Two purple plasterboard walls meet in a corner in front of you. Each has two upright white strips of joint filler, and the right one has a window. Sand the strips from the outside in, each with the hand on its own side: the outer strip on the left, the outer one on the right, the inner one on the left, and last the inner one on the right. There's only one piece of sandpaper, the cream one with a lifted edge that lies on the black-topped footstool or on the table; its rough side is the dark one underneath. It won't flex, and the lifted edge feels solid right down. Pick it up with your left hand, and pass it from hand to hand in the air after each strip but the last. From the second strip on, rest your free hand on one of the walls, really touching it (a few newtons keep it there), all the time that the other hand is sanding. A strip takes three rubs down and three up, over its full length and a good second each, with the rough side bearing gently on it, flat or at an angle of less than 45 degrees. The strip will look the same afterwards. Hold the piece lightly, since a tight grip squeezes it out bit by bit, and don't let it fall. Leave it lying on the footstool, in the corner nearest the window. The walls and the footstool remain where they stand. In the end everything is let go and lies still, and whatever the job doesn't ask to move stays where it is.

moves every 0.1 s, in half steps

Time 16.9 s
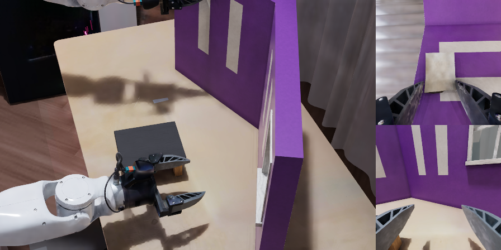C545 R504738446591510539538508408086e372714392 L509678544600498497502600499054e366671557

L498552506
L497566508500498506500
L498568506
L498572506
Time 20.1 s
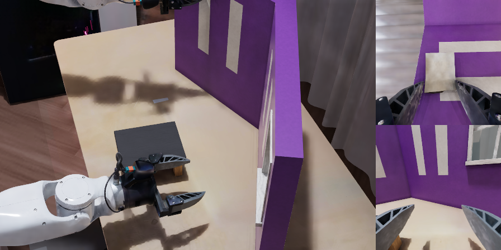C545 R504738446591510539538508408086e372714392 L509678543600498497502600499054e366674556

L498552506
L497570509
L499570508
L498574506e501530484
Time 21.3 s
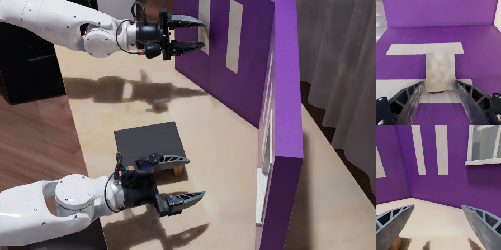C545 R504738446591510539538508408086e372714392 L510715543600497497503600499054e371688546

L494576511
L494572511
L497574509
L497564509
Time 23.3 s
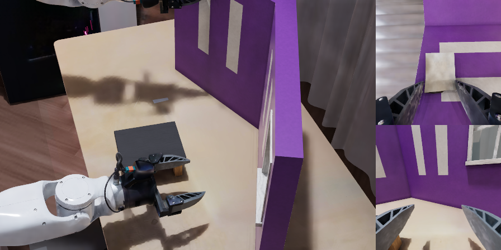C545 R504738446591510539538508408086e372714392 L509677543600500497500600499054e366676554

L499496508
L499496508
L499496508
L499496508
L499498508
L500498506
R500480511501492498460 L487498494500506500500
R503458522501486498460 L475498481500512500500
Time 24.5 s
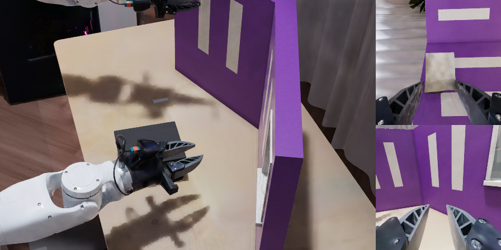C545 R505723454583508555554507416030e378715388 L507677534598499482501600500054e365676555

R505434535500478494500 L517516438500522500500
R505434534500480494500 L518518436500522500500
R503434533500480494500 L519518441500520500500
R503432535500478494500 L518518436499522502500
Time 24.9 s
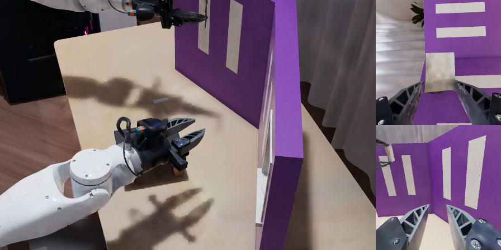C545 R505711461574505567567505426030e385716385 L511680522595499467501600500054e370678553

R505434534502480494500 L519516439499522502500
R506434532502480494500 L519516441500522500500
R505432534500480494500 L518518436500524500500
R507434530500482494500 L517518440499522502500
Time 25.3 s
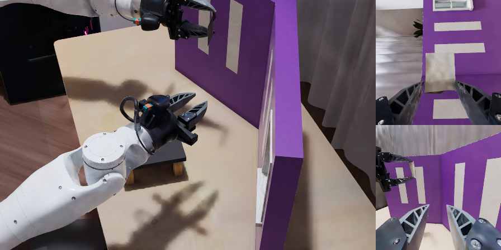C545 R506698468564503577577503436030e395716385 L514682511588499453501600500054e378680550

R509442535502482494500 L517516445499520502500
R513452536499482496500 L516516448500518500500e536516476
R512462532499486496500 L512514453500516500500e531514477
R510468527501490496500 L511510463500512500500
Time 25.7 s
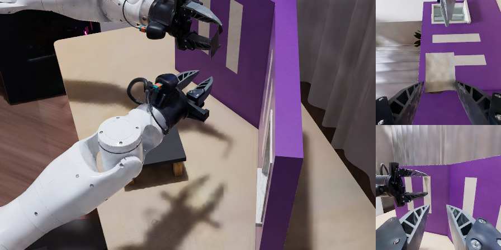C545 R508689474555500583583501445030e405715386 L517684502582499443501600500054e385682546

R505482521501492498500 L507508473500510500500
R507488517500494500500 L505508474499508502500
R509494516500494500500 L504510476499508502500
R507494515 L502508475500508500500
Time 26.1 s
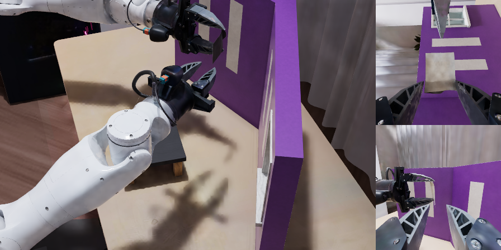C545 R509687478552500586586501448030e410714387 L519685499580499440501600499054e388682544

R508496513 L501508479500506500500
R505496515498496499500 L501506479500506500500
R505496515 L502506477500508500500
R506496513 L503506478500508500500
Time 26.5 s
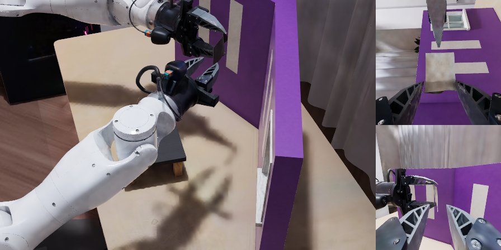C545 R511686480550500587587500450030e413713388 L519686496578499437501600499054e390682543

R504498508 L501506484
R501498504 L498504489
L497504490
L497504490
L497504490
L497504490
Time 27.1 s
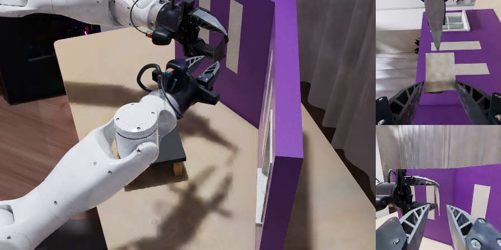C545 R511686481550500587587500450030e414713389 L520686496577499436501600499054e391682543

L499504491
L498502493
hold
hold
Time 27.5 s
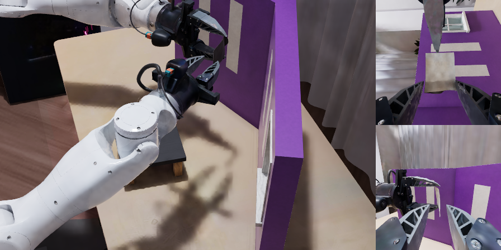C545 R511686481550500587587500450030e414713389 L519686495576499436501600499054e391682543

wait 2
R512502515501500498495
R521502526501500498495
R517502525
R512500521500500500494
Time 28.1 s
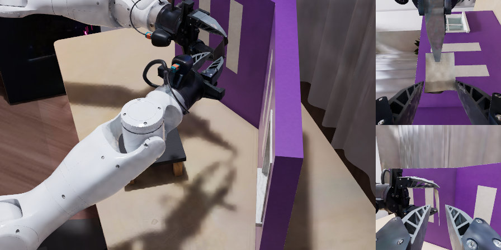C545 R514686485550500587587500450026e416713392 L519686495576499435501600499054e391682543

R510500518500500500495
R509500516
R510500514
R505500510
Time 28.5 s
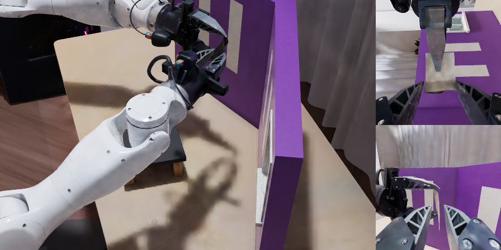C545 R516686488550500587587500450021e419712394 L519686495576499435501600499054e391682543

R505500510501500498495
R507500511500500500495
R508500513
R506500508500500500492
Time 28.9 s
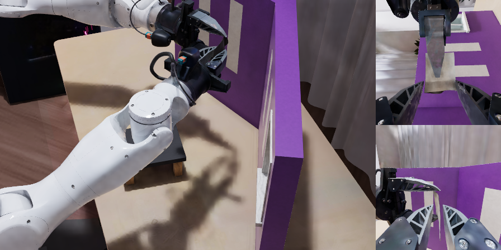C545 R517686491550500587587499450015e420711396 L519686495576499435501600499054e391682543

R501502503500500500495
R501502498500500500494
R501500498500500500495
R501500498500500500495
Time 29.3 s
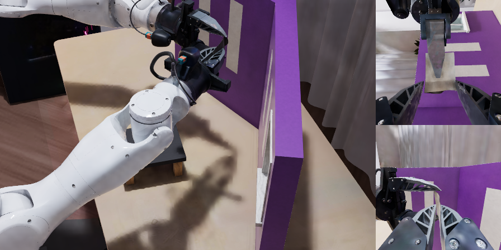C545 R517686491550500587587499450006e420711396 L519686495576499435501600499054e391682543

R501500498500500500495
R501500498500500500495
hold
R501500498500502500505
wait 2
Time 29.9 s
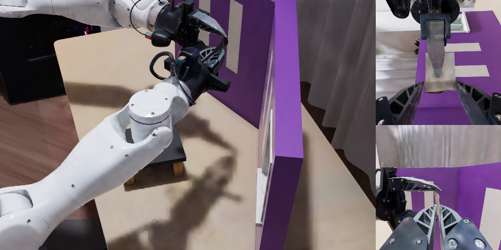C545 R517686491550500587587499450005e420711396 L519686494576499435501600499054e391682543

hold
hold
L501500503500500500517
L501500503500500500517
L502500501500500500511
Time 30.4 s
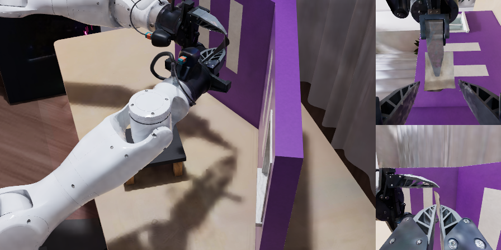C545 R517686491551500586586499449005e420711396 L519686495576499435501600499069e391682543

hold
hold
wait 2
R502498482498500499500 L499500515500496500500
R507496462496502499500 L498500531
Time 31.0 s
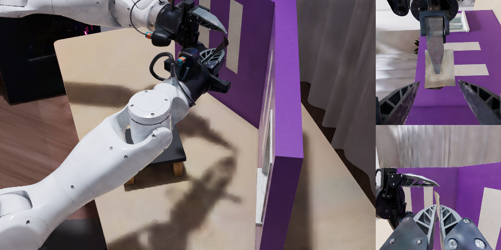C545 R517686489551501586586499449005e420711395 L519686496577499436501600499069e390682543

R517488438494508500500 L506502542500484500500
R520482431492510499500 L519502543500474500500
R515482444494508498500 L513502524499480502500
R515484444494508500500 L514500522499480502500
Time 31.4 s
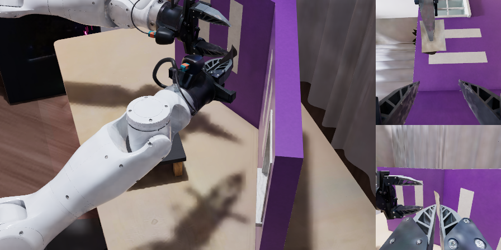C545 R520683477555505583583497445005e420711389 L523687503585499448500600500069e388683543

R516482436491508501500 L519502526500476500500
R516480442492508497500 L515502518500482500500
R515482444492510497500 L516502516500482500500
R516484436491510501500 L520502522500476500500
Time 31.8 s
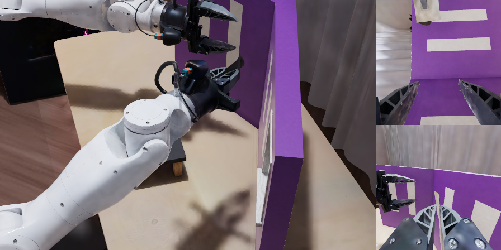C545 R523681467559509580580494441005e420710385 L526687507592499460501600500069e387684543

R516480442494510500500 L514504513499480502500
R517482451494508498500 L515500512499484502500
R517488457494506498500 L516500516500484500500
R516488459494506498500 L516500516500486500500
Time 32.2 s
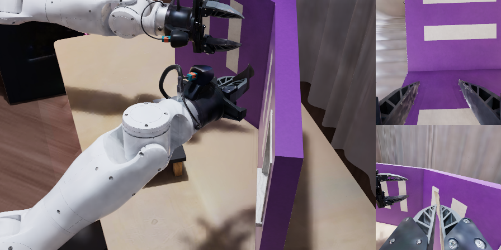C545 R526678456564513575577491436005e422708380 L530687511597500474500600500069e388686541

R514488467496504501500 L512502513500488500500
R510488476496504499500 L511502510500490500500
R514490484 L509500510500492500500
R517496489498504499500 L509502510500494500500
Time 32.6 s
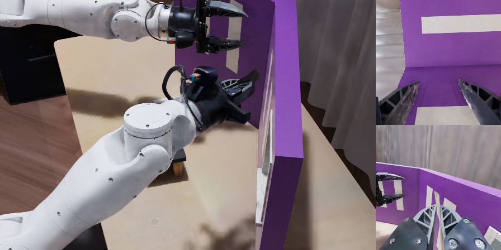C545 R528676452566514574575489435005e423707378 L532688513598500480500600501069e390687539

R518496490 L509500510500494500500
R517498493496504499500 L509498510500492500500
R517498493 L509498510500494500500
R517498495496504501500 L508500507497494501500
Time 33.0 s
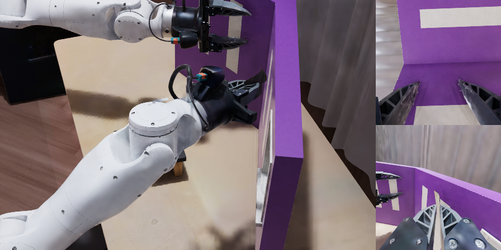C545 R532676451568516572574488433005e425706378 L533688515599500484500600501069e391687538

R512498496 L506500506
R505498498
hold
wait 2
R505500498 L504500506
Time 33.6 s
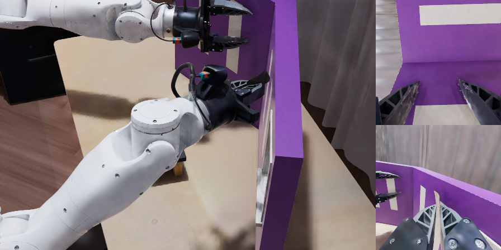C545 R533676450568517571573488433005e426706378 L534688515599500486500600500069e392687538

R507500498 L509500510
R506498500 L506500508
R507500498 L503498503
R509500499 L501498504
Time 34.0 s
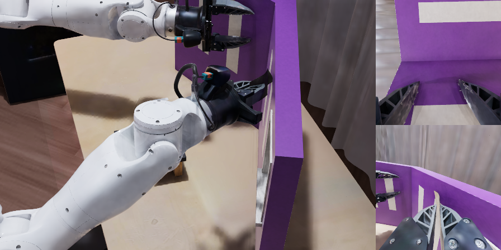C545 R534676450568517571573487433005e427705378 L535688516599501485499600500069e392687538

R506500500 L501498504
L501498504
L501498504
L501498504
L501498504
L501498504
L501498504
L501498504
R503500499 L501498504
R504500499 L501498504
